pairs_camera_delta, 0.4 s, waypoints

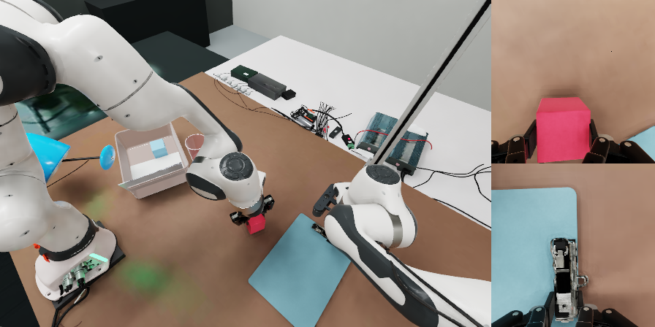R 295 249 770, -1 63 78, 66 -58 48, 29. L 30 182 759, 11 52 84, 90 -41 14, 57. Camera 772, 0 -63 -77

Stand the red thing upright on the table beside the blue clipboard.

R: position x=+0 y=-3 z=-2 rotation rx=-0.1 ry=+0.8 rz=+0.3 grip=-29 | L: position x=+5 y=+6 z=+6 rotation rx=-0.6 ry=-0.1 rz=+0.1 grip=-40
